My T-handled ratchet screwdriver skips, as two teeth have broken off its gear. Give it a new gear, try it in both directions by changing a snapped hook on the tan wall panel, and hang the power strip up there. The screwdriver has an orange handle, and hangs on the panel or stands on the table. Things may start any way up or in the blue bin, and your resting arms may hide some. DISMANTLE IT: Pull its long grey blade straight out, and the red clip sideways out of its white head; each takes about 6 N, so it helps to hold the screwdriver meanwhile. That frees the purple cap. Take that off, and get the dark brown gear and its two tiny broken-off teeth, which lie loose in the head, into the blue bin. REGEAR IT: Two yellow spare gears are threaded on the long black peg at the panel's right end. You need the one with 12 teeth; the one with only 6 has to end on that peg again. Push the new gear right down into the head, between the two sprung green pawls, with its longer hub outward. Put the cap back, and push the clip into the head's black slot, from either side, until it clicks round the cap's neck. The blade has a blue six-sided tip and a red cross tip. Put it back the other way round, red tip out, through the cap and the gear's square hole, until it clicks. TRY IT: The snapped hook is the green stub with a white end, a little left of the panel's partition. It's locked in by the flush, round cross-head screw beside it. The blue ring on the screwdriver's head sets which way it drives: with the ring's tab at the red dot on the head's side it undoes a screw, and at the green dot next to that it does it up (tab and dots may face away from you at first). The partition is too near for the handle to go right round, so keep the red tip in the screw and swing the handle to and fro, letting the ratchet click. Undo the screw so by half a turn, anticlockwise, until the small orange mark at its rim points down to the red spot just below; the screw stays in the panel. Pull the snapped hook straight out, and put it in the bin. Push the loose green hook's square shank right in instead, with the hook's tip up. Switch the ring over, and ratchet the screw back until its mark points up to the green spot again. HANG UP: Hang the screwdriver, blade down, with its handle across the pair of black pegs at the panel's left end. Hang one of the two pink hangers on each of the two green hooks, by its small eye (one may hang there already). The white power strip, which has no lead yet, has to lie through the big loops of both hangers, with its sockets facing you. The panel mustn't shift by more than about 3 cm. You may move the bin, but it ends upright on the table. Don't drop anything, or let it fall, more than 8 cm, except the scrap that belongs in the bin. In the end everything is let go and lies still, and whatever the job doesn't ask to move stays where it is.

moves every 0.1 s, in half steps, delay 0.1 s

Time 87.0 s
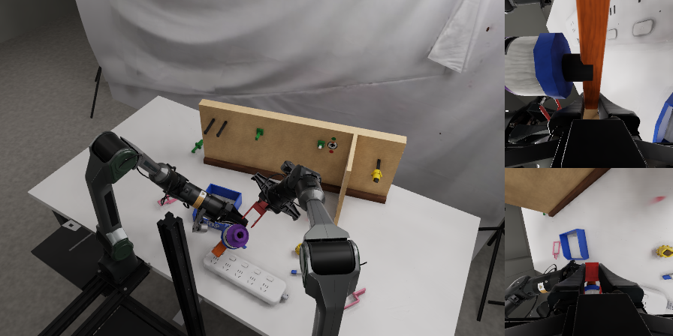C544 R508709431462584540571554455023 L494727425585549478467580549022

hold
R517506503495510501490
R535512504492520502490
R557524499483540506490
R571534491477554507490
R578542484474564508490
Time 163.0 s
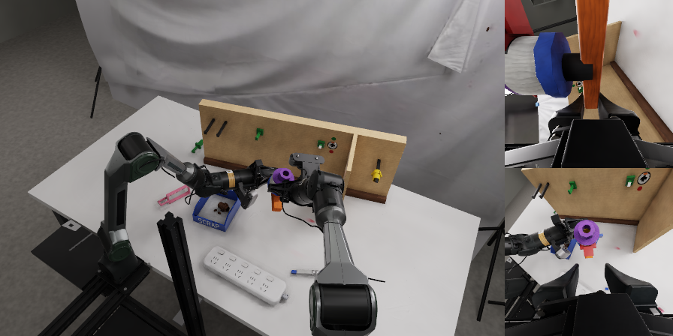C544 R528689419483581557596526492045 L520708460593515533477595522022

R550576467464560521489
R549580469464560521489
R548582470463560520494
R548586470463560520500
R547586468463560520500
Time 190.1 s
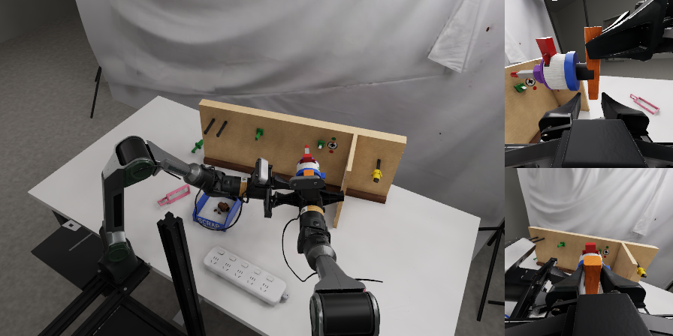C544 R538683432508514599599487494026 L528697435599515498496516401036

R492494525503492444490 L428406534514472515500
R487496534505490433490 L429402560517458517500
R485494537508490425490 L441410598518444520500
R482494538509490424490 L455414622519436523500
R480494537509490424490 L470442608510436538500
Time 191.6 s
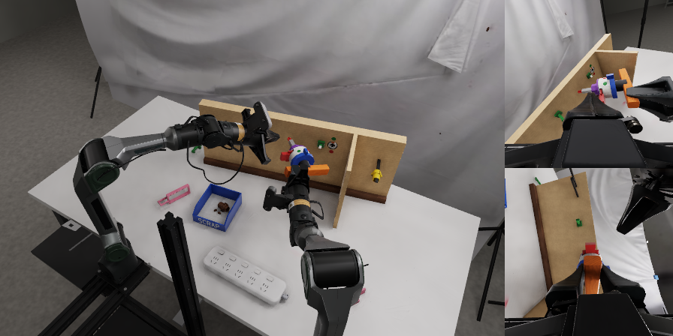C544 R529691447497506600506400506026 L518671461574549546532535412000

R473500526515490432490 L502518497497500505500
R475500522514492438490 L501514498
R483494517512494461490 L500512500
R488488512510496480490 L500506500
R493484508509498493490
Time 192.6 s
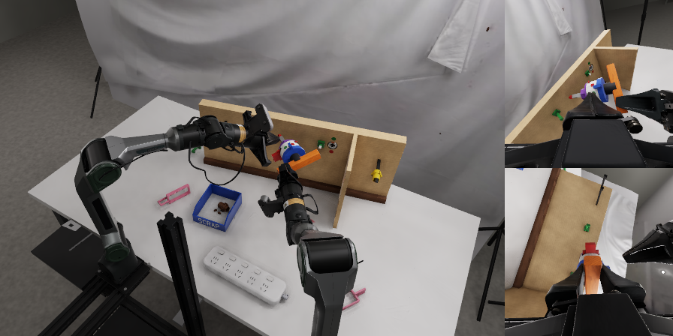C544 R524692451492501600469405499026 L518673461573551545531535411000

hold
hold
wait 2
L509514501
L519528504
L528534508
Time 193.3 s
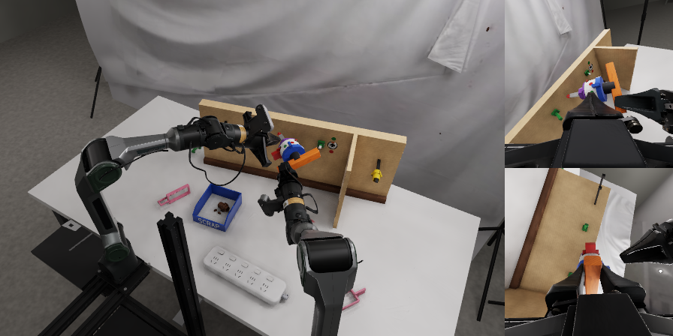C544 R524691451492501600469405498026 L519675461572552545531533411000

L533530508502502497500
L534510509503502495500
L533494508505502496500
L533482508506502494500
L532472510506502494500
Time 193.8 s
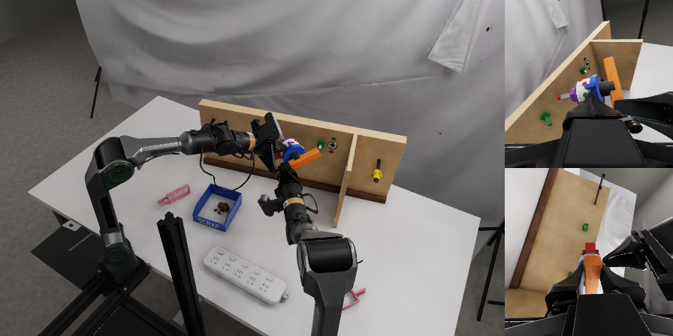C544 R524691451492501600469405498026 L525681462572553544531533411000

L523476509505502496500
L521478508505502496500
R491502499 L521478508505502496500
R491502499 L523478509505500496500
R489502498 L516480508505502496500
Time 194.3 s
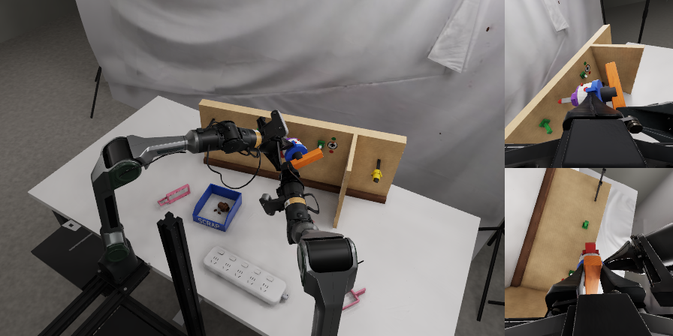C544 R526691451494501600470405499026 L529680464572553545531533411000

R491500499 L517482506505502496500
R491500499 L520484505505502496500
R492500498 L524486507
R494500499 L517488506
R494500499 L514488504
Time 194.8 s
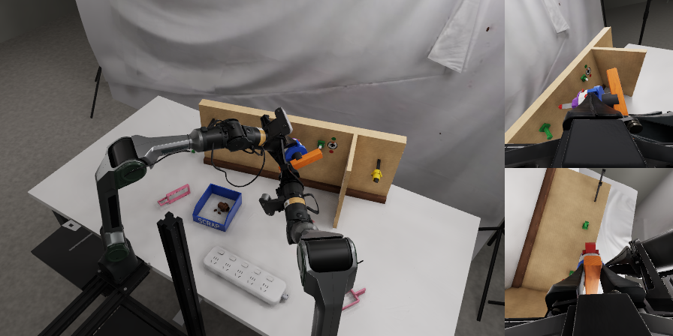C544 R526692452494501600471404499026 L531679464572553545531533411000

R494498499 L511488504
R494498499 L510488503
R494498499 L511488502503502495500
R494498499 L511488502503502495500
R494498499 L510488503503502495500
R494500499 L508488502
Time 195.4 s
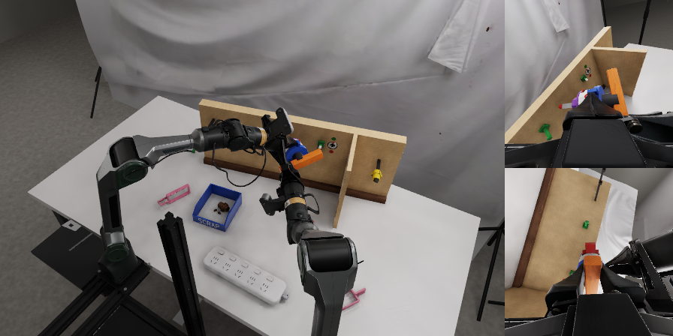C544 R526692452494501600471404499026 L531679464572553545531534411000

R492500498 L508488502
R492500498 L505490503
R491500499 L505490503
R491500499 L503490502
R491498499 L504490500
R491500499 L504490500
R491500499 L503490502
R491500499 L503490502
R491498499 L503490502
R491500499 L503490502
R491500499 L503490502
R491498499 L487486499
R491500499 L471480494
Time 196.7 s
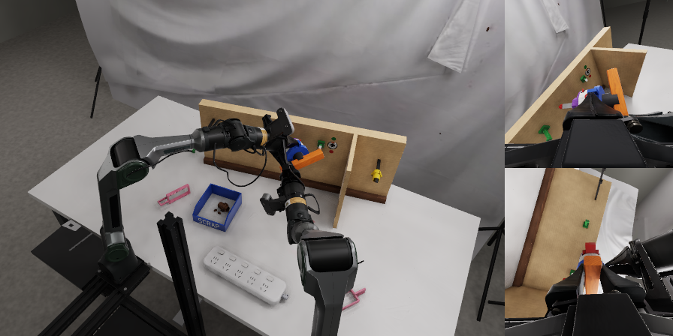C544 R527692452494501600471404499026 L532679464572552545530534411000

R500498493500500516490 L460462490
R513498489501506538490 L453442486
R534498486501514561490 L431444503501492498500
R565498485500526577490 L402462520498484503500
R585498486499532588490 L370490538493476508500
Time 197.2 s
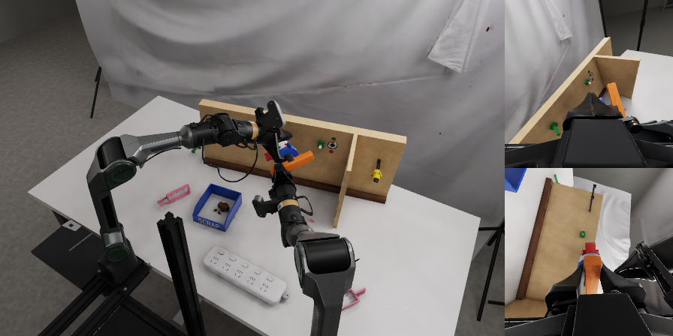C544 R520692449490500600487401498026 L524669464575547547533534412000

R593498486499536591490 L348510547489470510500
R592500483500534593490 L357520540490472508500
R590500482501534592490 L374520527490476508500
R588502481499534591490 L439532536496482495540
R586504481499534591490 L497542547502488485540
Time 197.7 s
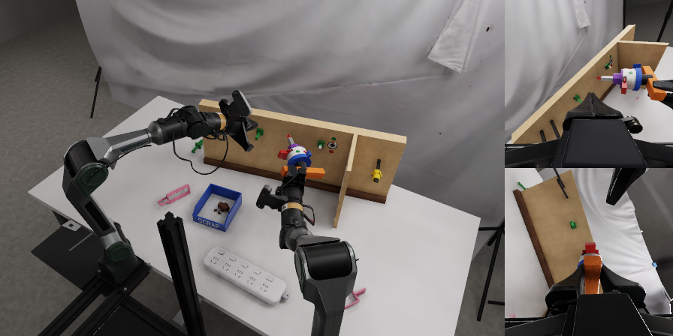C544 R528690446506500600534406498026 L502669473566549556546533417006

R586510481497534591490 L552568550501500471530
R584514480497532591490 L580590546499512462510
R582516479497532591490 L579602517490524462500
R569516483498526566490 L550578495488522474500
R568514485498526566490 L549582469480532474500
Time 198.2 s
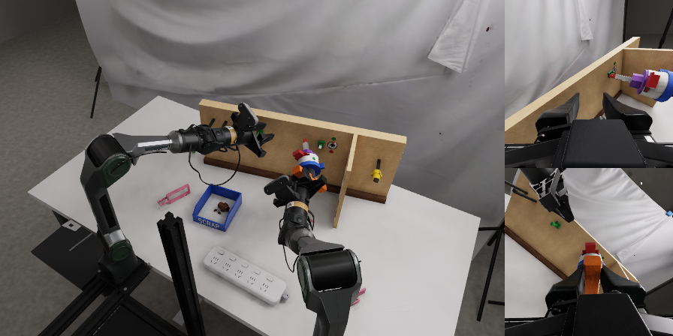C544 R536690443519508598578438489026 L515685481580532551547520414041

R571512482498528573490 L538578455476534478500
R578512479497530587490 L531584449470534480500
R580510483499532591490 L510560464477522491500
R579508485500534589490 L499532483488510497500
R575508508500528570490 L490512497
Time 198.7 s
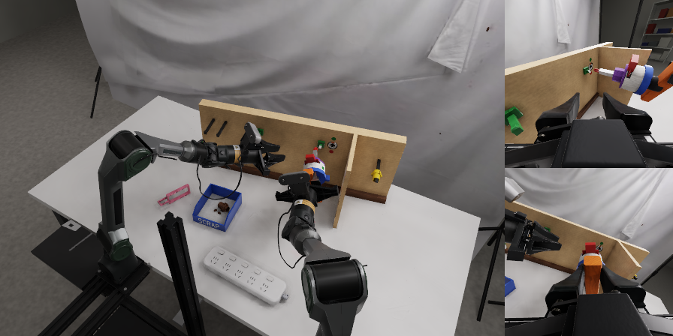C544 R542690440525520595595476480026 L523697473593525529529502404041

R570506528500524554490 L487508502
R559506533500518535490 L486512503497496505500
R552514529499516525490 L486512503497496505500
R545522515498514520490 L489510503499496506500
R542522504498514520490 L492504502
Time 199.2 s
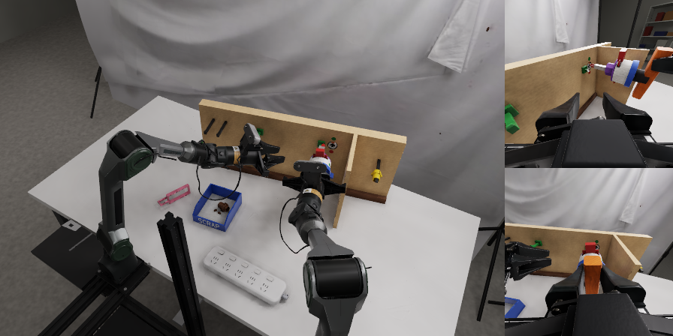C544 R546689445527523594596491474026 L522698473592525529529501404041

R540518499497512517490 L495500501
R540516499497512517490
R540516499498512515490
R540514499500512516490
R533512499499512513490
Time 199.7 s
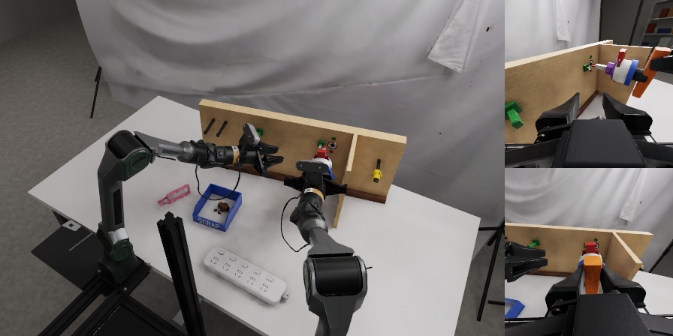C544 R549690445528524593596494472026 L521698473592527530531502405041

R519508500499508509490
R507504500
hold
hold
hold
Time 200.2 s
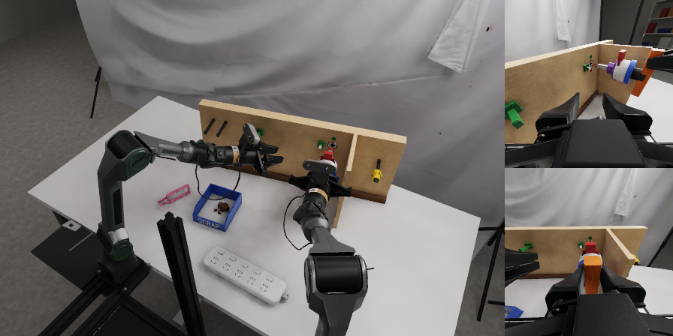C544 R551691446531526592595499469026 L521698473592527530531502405041

R502502504
R505502508
R507502509
R505500510
R502498508
R500498504
hold
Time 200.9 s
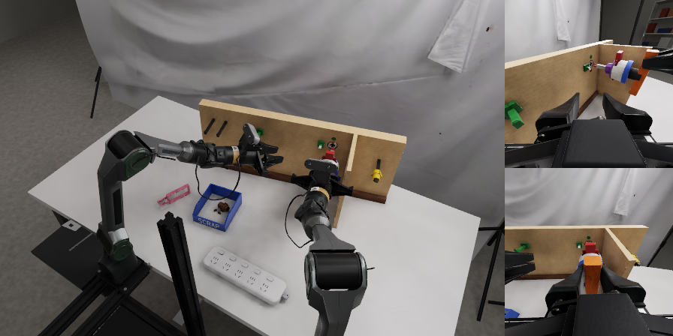C544 R552692447531526591595498468026 L521698473592527530531502405041

hold
R497498501
hold
hold
hold
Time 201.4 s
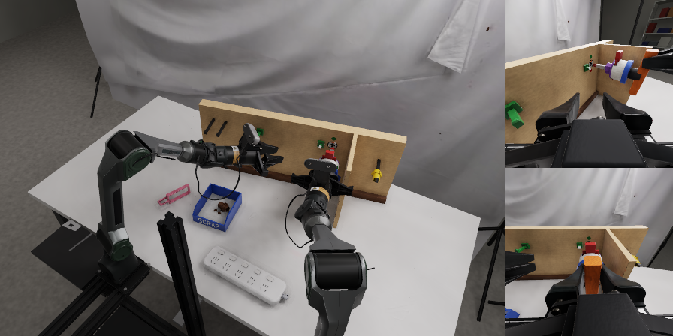C544 R552692447531526592595498469026 L521698473592527530531502405041

hold
hold
R500500504
R501500510
R503498514
R506498517
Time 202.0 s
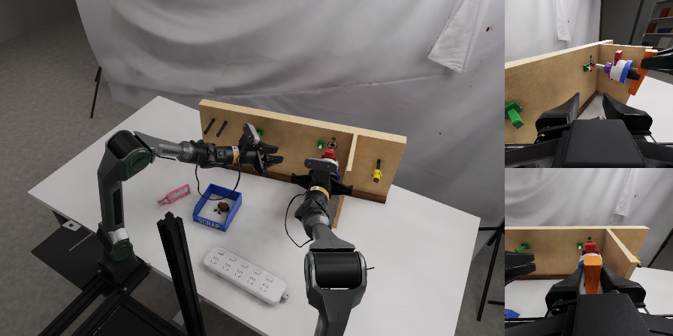C544 R552692448531526592595498469026 L521698473592527530531502405041

R504498512
R504498512
R506500513
R506500513
R504500509
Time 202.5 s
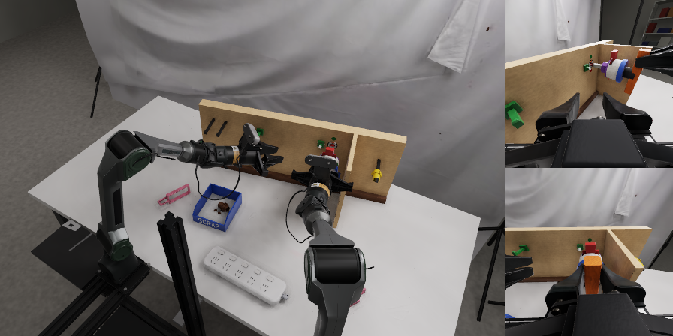C544 R553692451531526592595498469026 L521698473592527530531502405041

R502500504
hold
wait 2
R505502499505498515490
R511502497509498528490
R515504495514498546490
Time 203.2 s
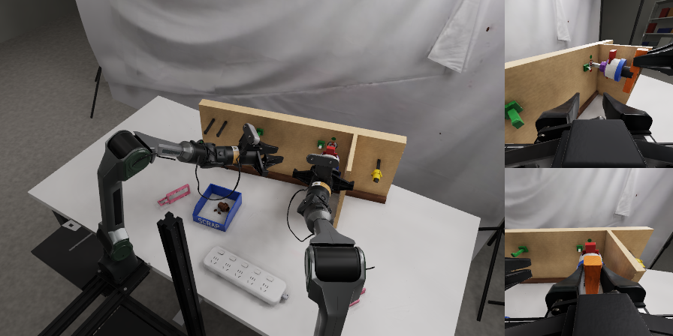C544 R554692452529525592595505469026 L521698473592527530531502405041

R515508490518498555490
R516508489520498563490
R516506489521498566490
R514508488521500566490
R512510488521502566490
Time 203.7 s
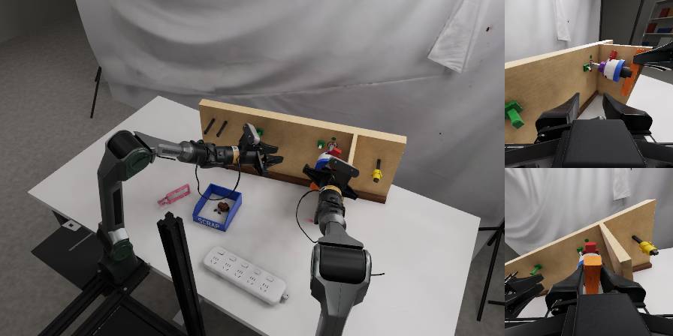C544 R558693451519524595584547472026 L521698473592527530531502405041

R508510491520502556490
R504512493517502550490
R501510494512502531490
R503508495507502516490
R499502497498500492490
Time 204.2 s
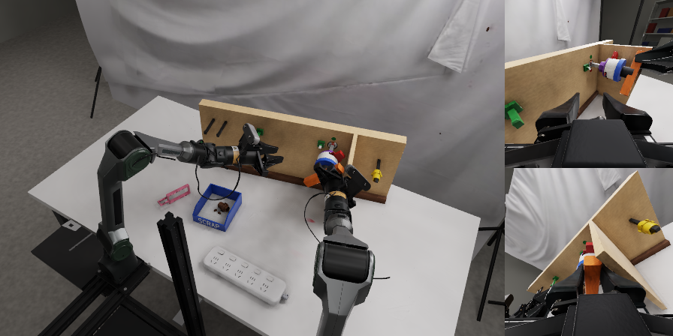C544 R559694450515519597566571476026 L521698473592527530531502405041

R497496498491500472490
R493492500485500451490
R490486501481500438490
R486486501478502431490
R483488501475502429490
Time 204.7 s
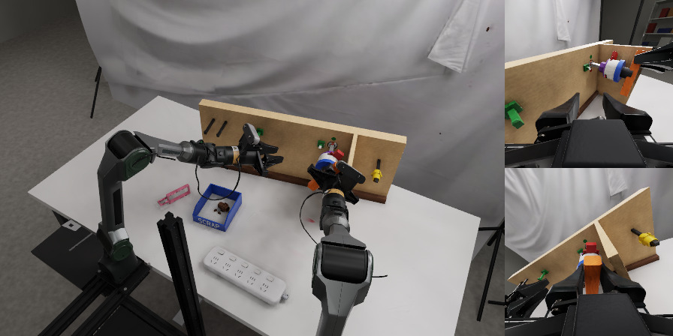C544 R558694451520523595586542472026 L521698473592527530531502405041

R480492502475504429490
R478494501475504429490
R477502503473504425490
R478506501473502421490
R478508501473502421490
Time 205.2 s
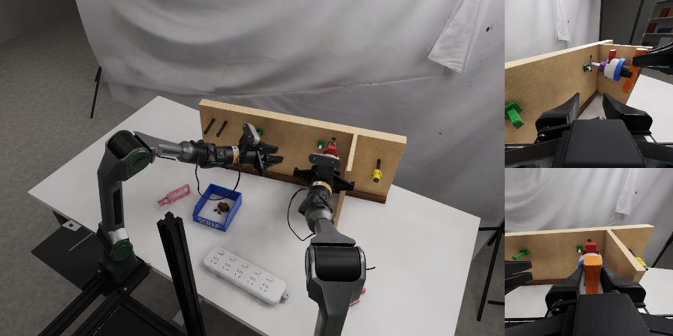C544 R553692452532525591595493469026 L521698473592527530531502405041

R478510501473504421490
R477514503473506421490
R475514503473508421490
R480514502476506432490
R485514502478506440490
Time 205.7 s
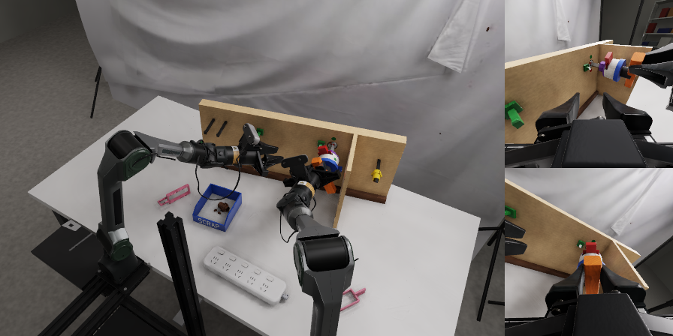C544 R548693454544521587580446473026 L521698473592527530531502405041

R491510499486504461490
R498506496491502476490
R498504496496502488490
R498504496497502493490
R500502496497502493490
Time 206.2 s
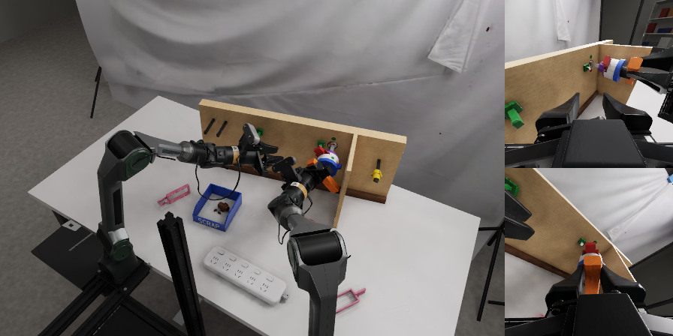C544 R547694454548518586568431476026 L521698473592527530531502405041

R500502496497502493490
R500502496497502493490
R502502497
R503502495
R503500495
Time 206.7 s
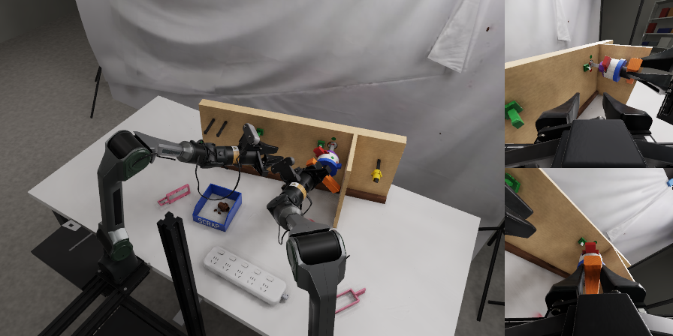C544 R547695454549517586566428477026 L521698473592527530531502405041

R502500497
R502500497
R502500497
R502500497
R502502497
R508498495504500516490
R511494493509498531490
R517492491518496552490
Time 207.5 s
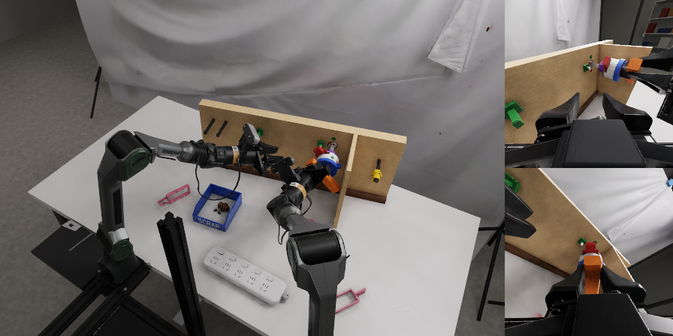C544 R547694454548518586568431476026 L521698473592527530531502405041

R522490490523492567490
R523488493526492574490
R525488494525494575490
R525490494525496575490
R525492494525496575490
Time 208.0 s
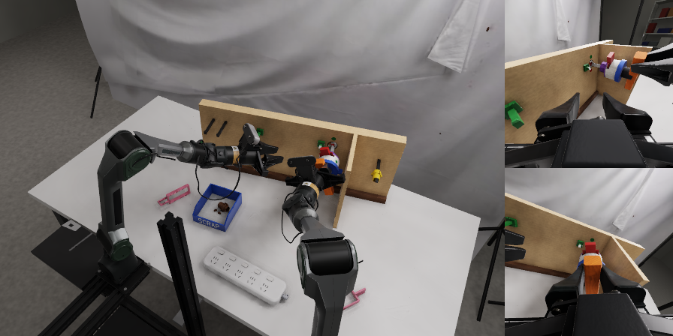C544 R551693452537524590591473470026 L521698473592527530531502405041

R525496494525496575490
R525496494524496577490
R525498494524496577490
R524502491524496577490
R520506491524496577490
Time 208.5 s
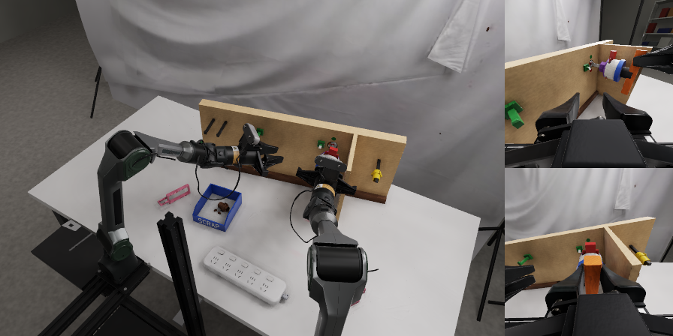C544 R556693451524524594592525470026 L521698473592527530531502405041

R517508491522498576490
R514506492520500568490
R510508495516502559490
R507508497510502538490
R505504499504502521490
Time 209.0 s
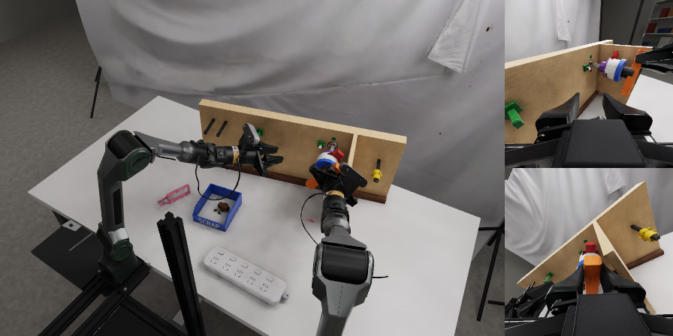C544 R558694450516520597573564475026 L521698473592527530531502405041

R503500499496500495490
R502496501491500476490
R496494502485500456490
R492488505479502445490
R488486504476502439490
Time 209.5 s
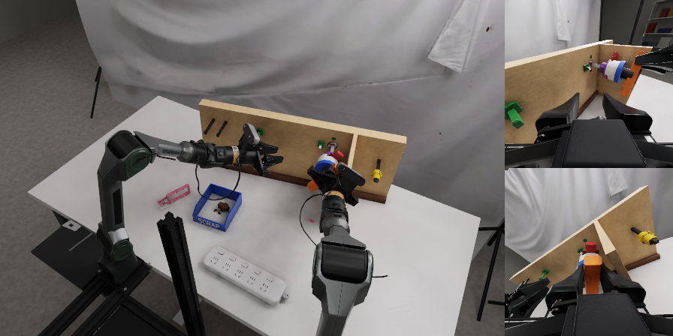C544 R557694450519522596585545472026 L521698473592527530531502405041

R485486505475504436490
R483490506475504436490
R483494506475504436490
R480500507473502432490
R480504507474502431490
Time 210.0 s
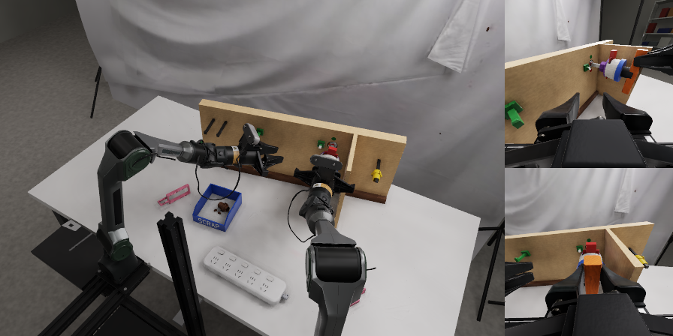C544 R553692452531525592595497468026 L521698473592527530531502405041

R480506507474502431490
R480508507475502429490
R480510507476504432490
R480512507476506432490
R484512507479506441490
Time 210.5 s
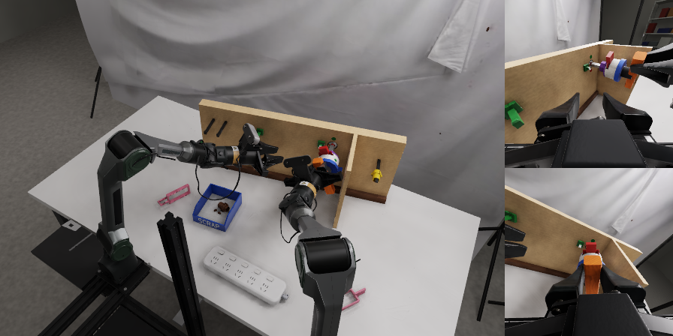C544 R548693453544521587580447473026 L521698473592527530531502405041

R487512506481504449490
R493508503488502469490
R499504502495500485490
hold
hold
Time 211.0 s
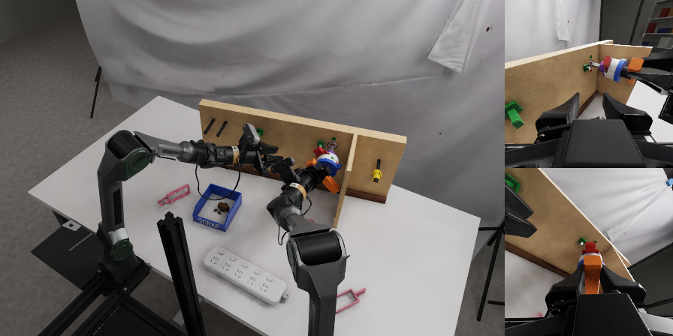C544 R546694454549517586566429477026 L521698473592527530531502405041

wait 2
R505498499505500515490
R509494496510498529490
R517490494517496550490
R521488492521492566490
R523486493524492573490
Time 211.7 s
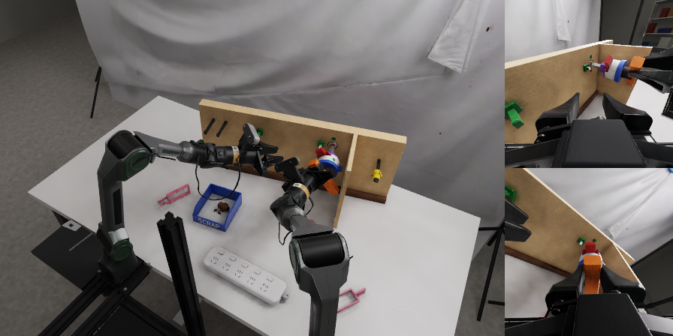C544 R549694453545521587578444473026 L521698473592527530531502405041

R522486495525494575490
R524488496525494575490
R525490494524496577490
R525492494525496578490
R523494493525496578490
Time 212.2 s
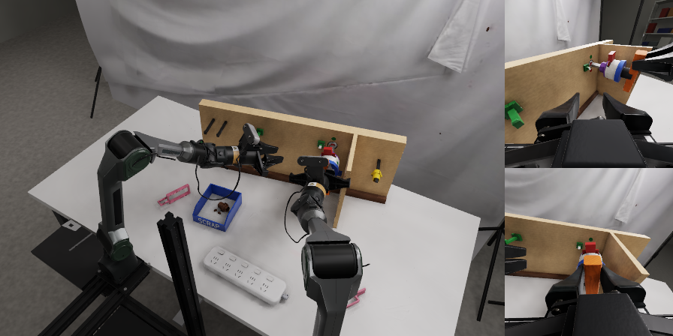C544 R553693452532525591595493469026 L521698473592527530531502405041

R523498493525496578490
R521500492523496579490
R519502492523498579490
R517504491521500578490
R513504494520502568490
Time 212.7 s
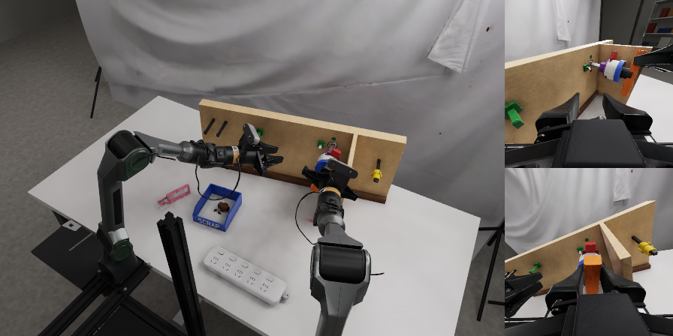C544 R557694450519523595585545472026 L521698473592527530531502405041

R510504495517502557490
R507504497511502537490
R505504499505502522490
R502498501498502496490
R501494503490502478490
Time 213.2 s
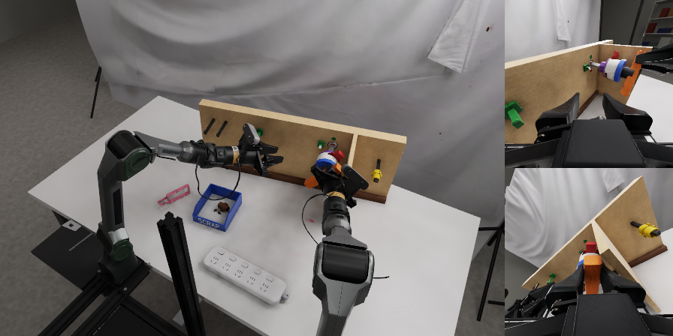C544 R558694450516520597573563475026 L521698473592527530531502405041

R496492502484502457490
R492486505479502445490
R490484505478502440490
R487484506477504437490
R483488506477504437490
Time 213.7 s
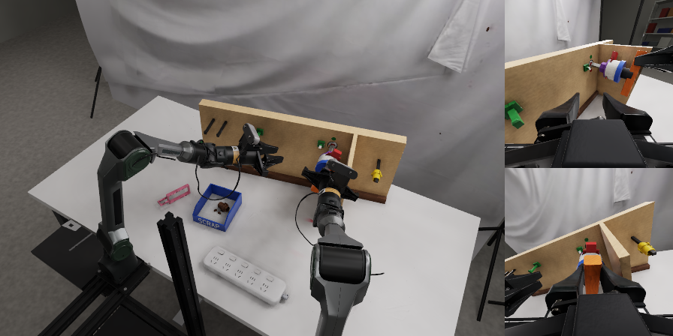C544 R556693451524524594592526471026 L521698473592527530531502405041

R483492506475504436490
R480498507473502432490
R480502507474502431490
R480504507474504431490
R477506507476504432490
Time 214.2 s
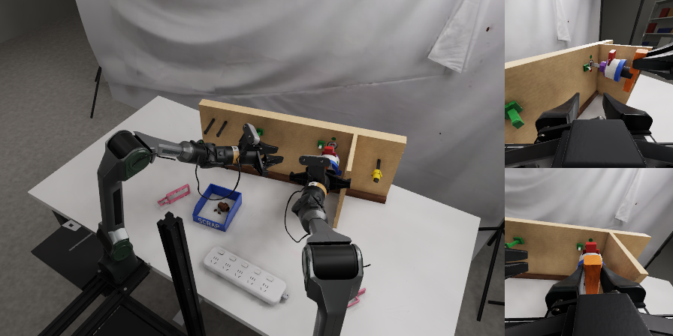C544 R551692452536524590592475470026 L521698473592527530531502405041

R477508507476504432490
R477510507476506432490
R481510508479506441490
R487510506482506452490
R492506505489502472490
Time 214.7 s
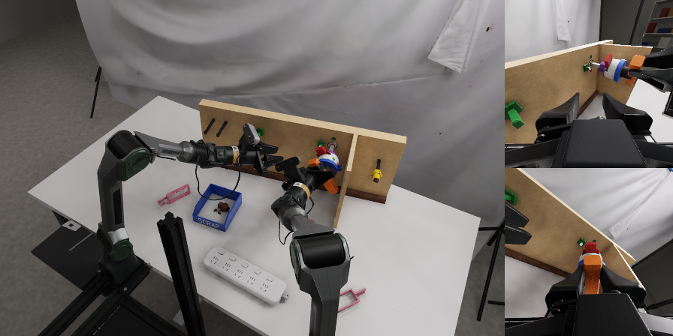C544 R547694454548518586570433475026 L521698473592527530531502405041

R496502502494502487490
hold
hold
hold
hold
